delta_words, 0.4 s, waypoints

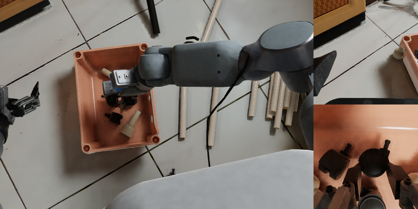R -132 1180 247, -45 89 -10, -22 0 98, 33. L -351 956 253, 6 57 82, 100 2 -9, 101. Camera 1209, 0 98 20, 100 0 0

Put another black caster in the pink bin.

R right 1 down 4 tipaway 0 open 16
